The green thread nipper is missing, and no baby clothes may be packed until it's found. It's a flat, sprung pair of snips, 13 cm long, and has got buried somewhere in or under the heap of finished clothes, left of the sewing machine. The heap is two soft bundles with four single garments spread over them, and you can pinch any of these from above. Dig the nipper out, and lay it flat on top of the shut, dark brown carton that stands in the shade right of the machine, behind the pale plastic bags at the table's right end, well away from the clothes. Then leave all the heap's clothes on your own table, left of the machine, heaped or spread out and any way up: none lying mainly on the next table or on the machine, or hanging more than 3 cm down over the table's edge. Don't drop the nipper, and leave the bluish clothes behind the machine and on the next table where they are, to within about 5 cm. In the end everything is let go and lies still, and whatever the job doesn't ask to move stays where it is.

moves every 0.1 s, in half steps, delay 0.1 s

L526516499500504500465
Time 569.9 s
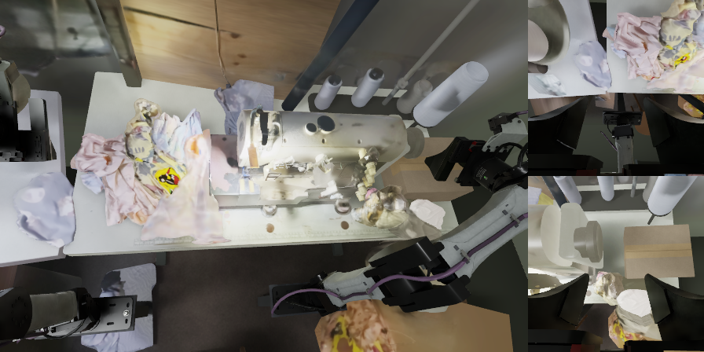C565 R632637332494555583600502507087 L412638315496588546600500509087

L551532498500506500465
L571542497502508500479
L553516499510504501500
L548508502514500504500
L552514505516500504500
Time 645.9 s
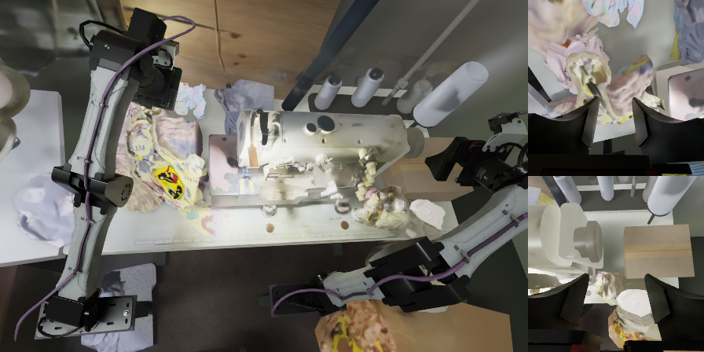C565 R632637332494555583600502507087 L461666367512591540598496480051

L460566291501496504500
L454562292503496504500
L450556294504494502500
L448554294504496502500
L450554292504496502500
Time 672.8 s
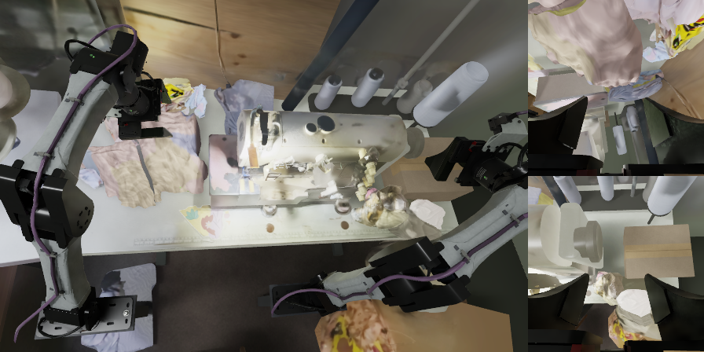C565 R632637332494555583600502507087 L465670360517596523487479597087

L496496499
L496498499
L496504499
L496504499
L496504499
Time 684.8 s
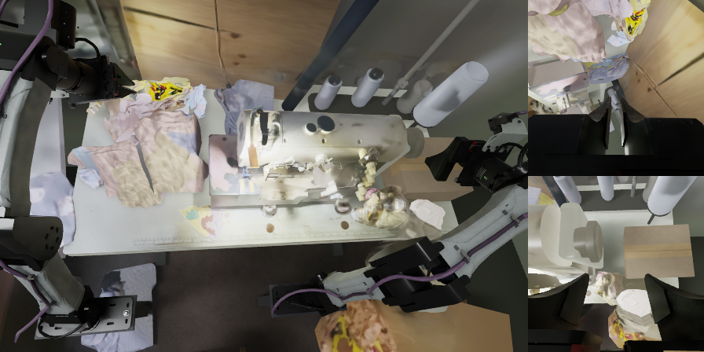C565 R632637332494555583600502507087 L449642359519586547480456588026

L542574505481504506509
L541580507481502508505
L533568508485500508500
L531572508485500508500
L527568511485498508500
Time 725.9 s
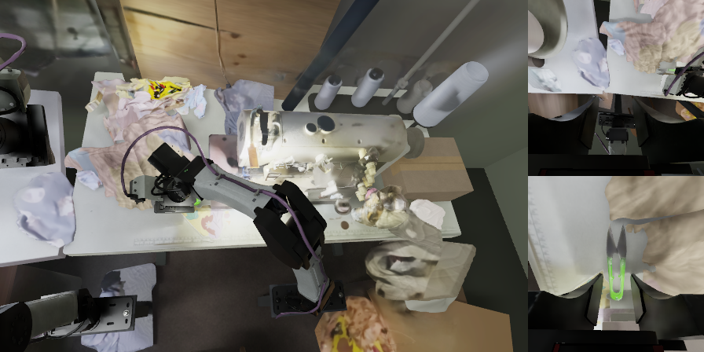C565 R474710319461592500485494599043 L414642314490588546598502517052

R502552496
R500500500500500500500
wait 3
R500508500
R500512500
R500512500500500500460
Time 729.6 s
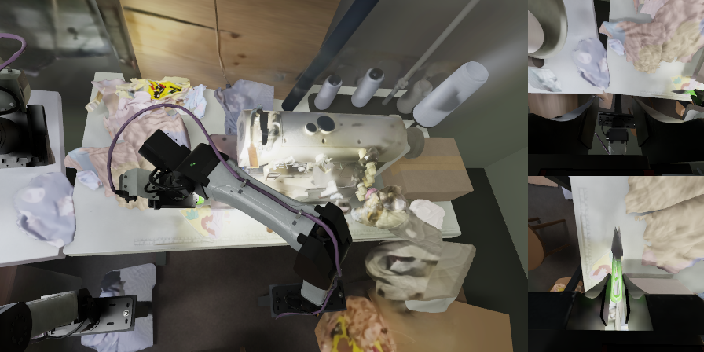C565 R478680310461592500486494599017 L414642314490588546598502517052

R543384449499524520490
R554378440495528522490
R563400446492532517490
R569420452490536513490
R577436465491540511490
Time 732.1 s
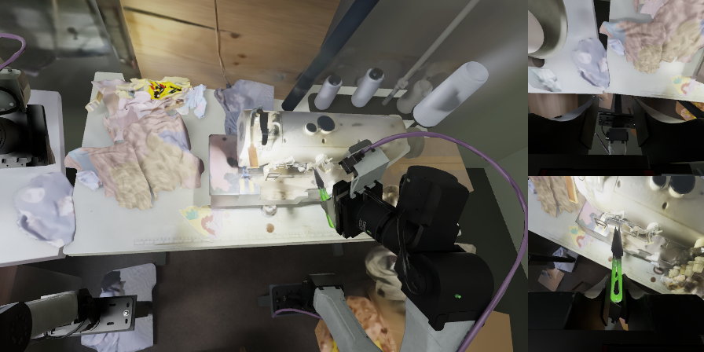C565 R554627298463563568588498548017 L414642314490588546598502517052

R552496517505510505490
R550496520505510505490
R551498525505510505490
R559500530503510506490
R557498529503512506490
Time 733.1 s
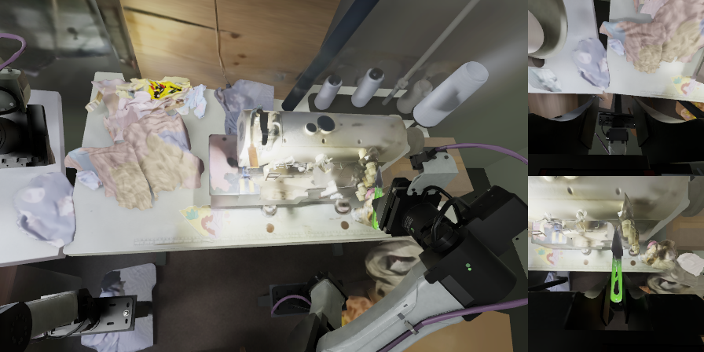C565 R580627300494562578600499509017 L414642314490588546598502517052

R582496541510520501490
R591500546508524503490
R596506551506526503490
R599512547504528502490
R605520550500532502490
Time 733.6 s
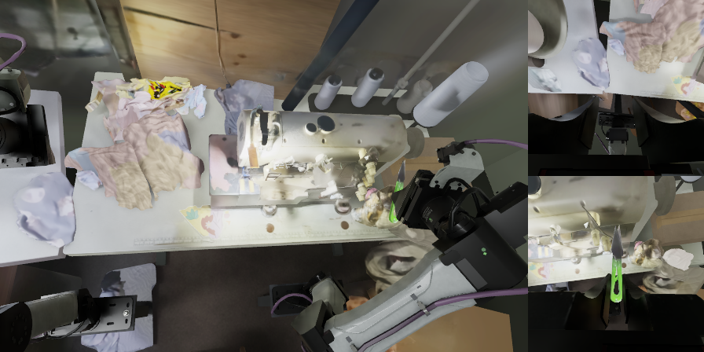C565 R592627304505561579600500494017 L414642314490588546598502517052

R610526550498534504490
R608528552496534503490
R608534556496532503490
R607536562494530503490
R605536562494530503490
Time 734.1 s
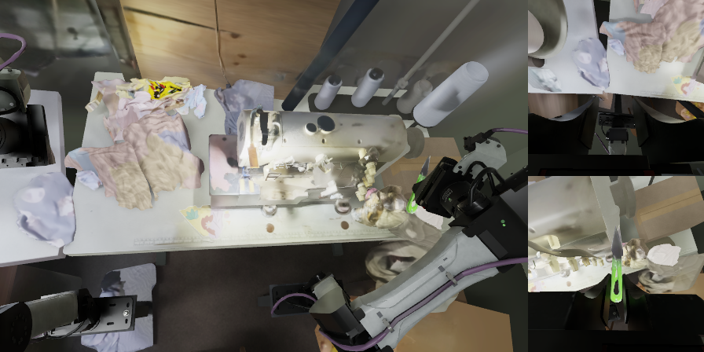C565 R608631311517565574597503475017 L414642314490588546598502517052

R605538566492530503490
R604534568492530501490
R602528569494528497490
R584518555499522496490
R584522553496522498490
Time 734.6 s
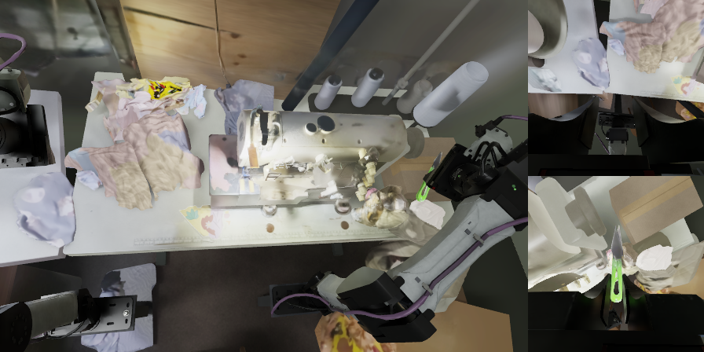C565 R622639320525572565591505460017 L414642314490588546598502517052

R585524557494524497490
R594532566494526499490
R579534557494520499490
R580538553494522501490
R582538555492522501490
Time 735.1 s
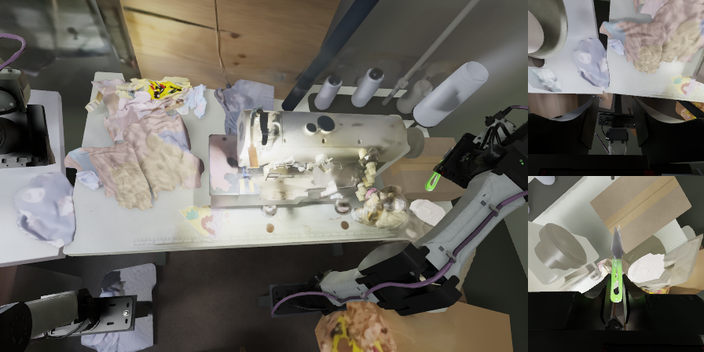C565 R634643328531576557586504449017 L414642314490588546598502517052

R589542564492524501490
R568546549492518503490
R561562540487518506490
R559568540485518506490
R567576547485518508490
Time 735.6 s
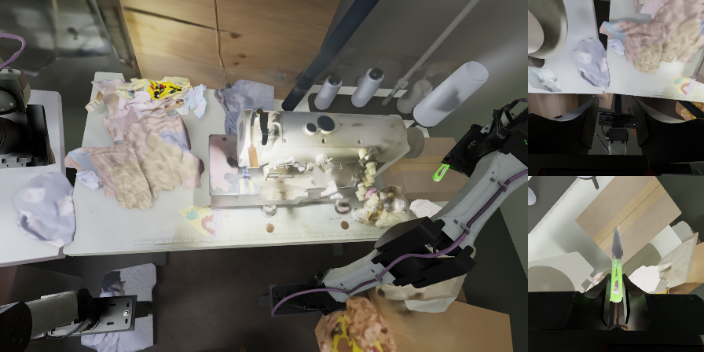C565 R645647337536579550579502439017 L414642314490588546598502517052

R561598546480516512490
R553612539478514513490
R546614534478512513490
R533590524485510510490
R531588522485508508490
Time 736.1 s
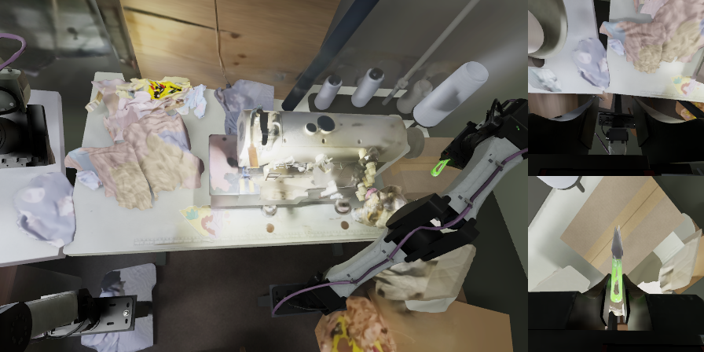C565 R655660345536585540574500433017 L414642314490588546598502517052

R528588520485508508490
R531592524485506508490
R528598520485506510490
R519582512485504508490
R513572506487504508490
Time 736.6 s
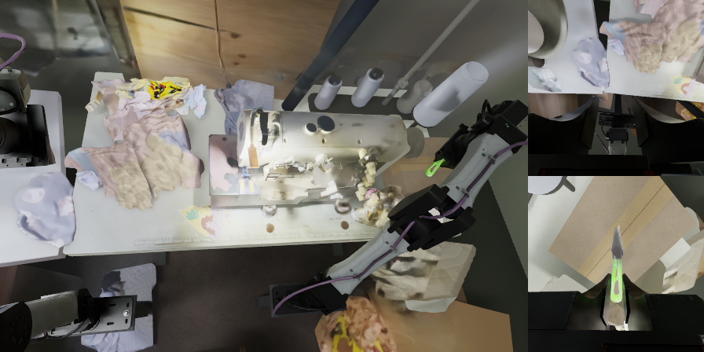C565 R659670348534588534572498431017 L414642314490588546598502517052

R510564503489502507490
R509564505491502507490
R510570503491502507490
R510576503489502507490
R510580503489502507490
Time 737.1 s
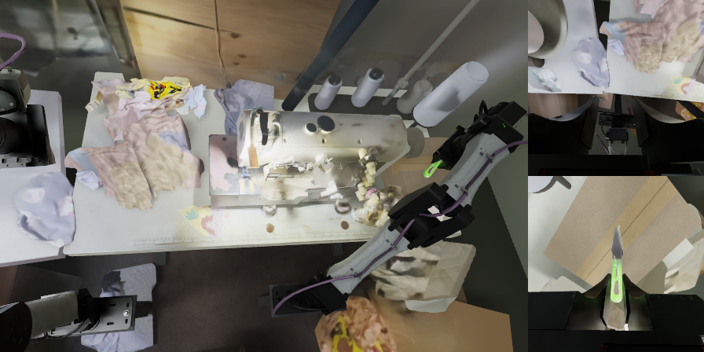C565 R659673348533589532572498430017 L414642314490588546598502517052

R511580505491502507490
R513580508491502507490
R513574508491502505490
R513568508491502505490
R511564507493502505490
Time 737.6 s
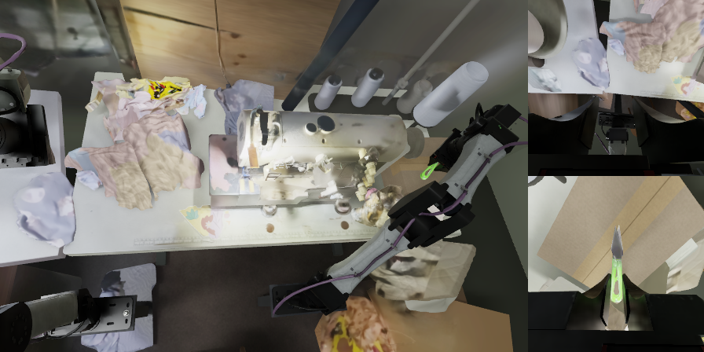C565 R659676348532590530572498430017 L414642314490588546598502517052

R511562507493500505490
R511560507493500505490
R511560507493500505490
R509554505493500505490
R506534501
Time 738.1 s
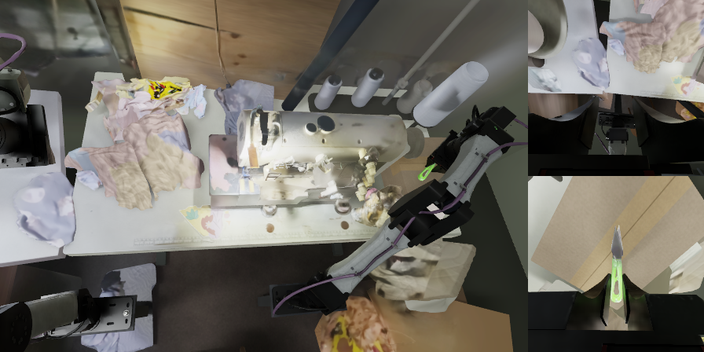C565 R660681349531591528572498430017 L414642314490588546598502517052

R502510500
R502496498
R502496498
R502496498
R502496498
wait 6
R500498500
R500500498
R500500498500500500525
R500500498500500500525
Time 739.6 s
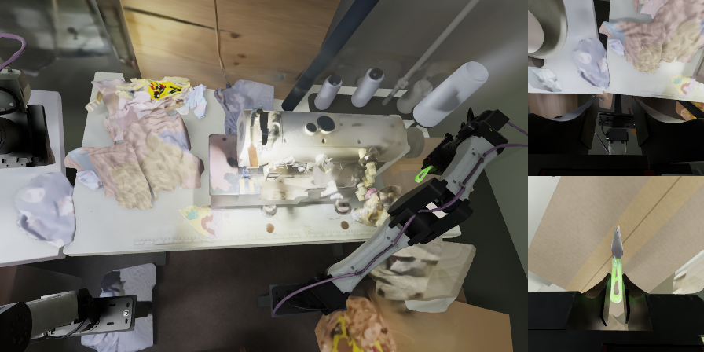C565 R660684349530592527572498430018 L414642314490588546598502517052

R500500498500500500521
hold
R496498499
R496498499
R496498499
R487468490504500501500
R478440481508500499500
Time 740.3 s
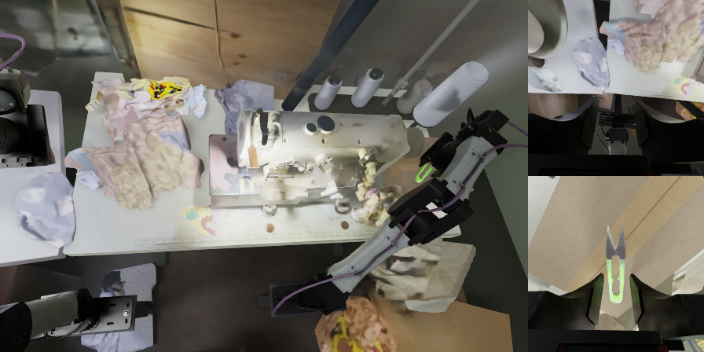C565 R660684349530591527571497430040 L414642314490588546598502517052

R466408469512500498500
R458378466519500492500
R451356457524500487500
R448352451526500485500
R448358451526502483500
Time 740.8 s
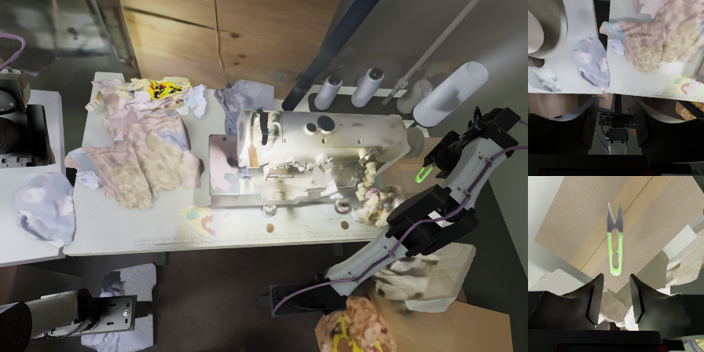C565 R653671342534589530571497430041 L414642314490588546598502517052

R452366451527502481500
R468408470522502489500
R483446488515500494500
R498476502510500499500
R499494504508500503500
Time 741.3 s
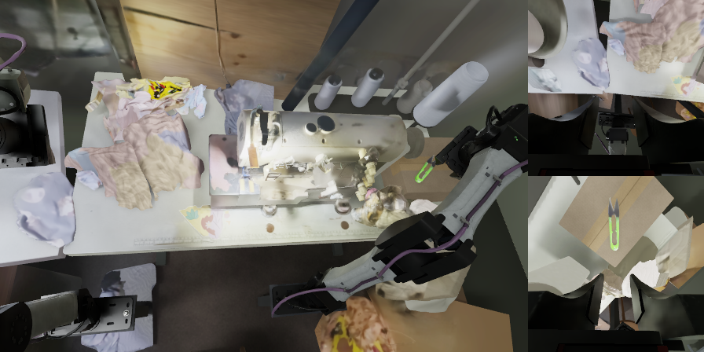C565 R646652335542582539571497429041 L414642314490588546598502517052

R499492504508500503500
R499492506508500503500
R499488508508500501500
R499488508506500501500
R499488506
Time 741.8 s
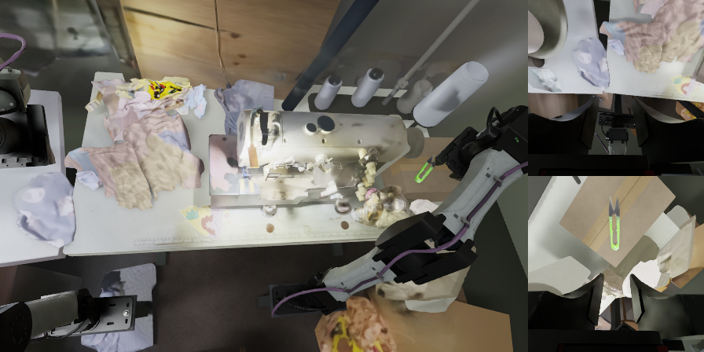C565 R646652335541582540571499429041 L414642314490588546598502517052

R499490504
R502490502
R502490502
R502490500
R502494500
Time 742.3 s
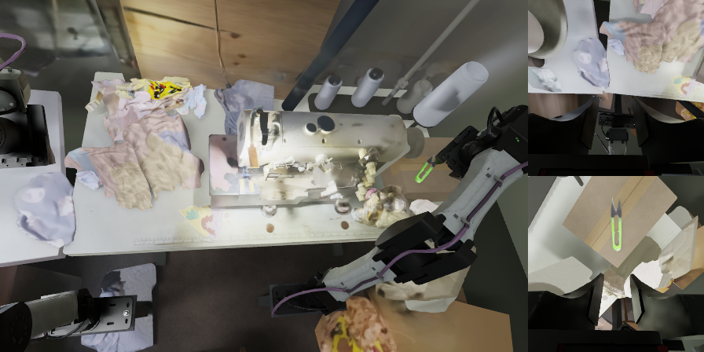C565 R646652335541581541571500429041 L414642314490588546598502517052

hold
hold
hold
hold
hold
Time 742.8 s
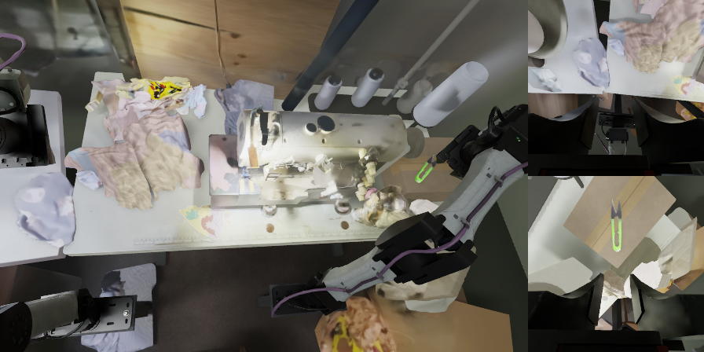C565 R646651335541581542571500429041 L414642314490588546598502517052

hold
hold
hold
hold
hold
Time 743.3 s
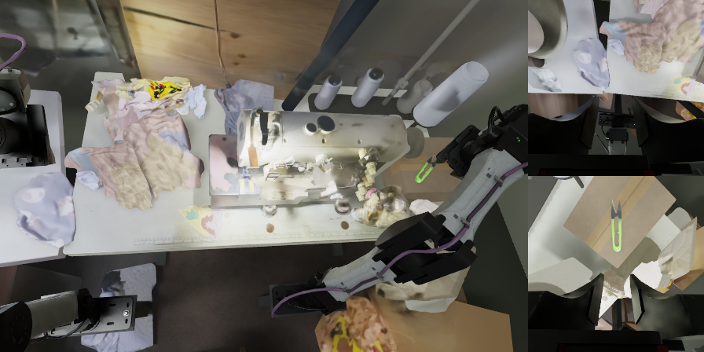C565 R646651335541581542571500429041 L414642314490588546598502517052

hold
hold
hold
hold
hold
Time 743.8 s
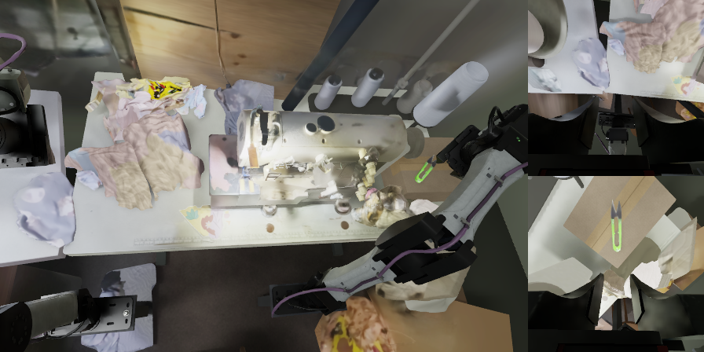C565 R646651335541581542571500429041 L414642314490588546598502517052

done
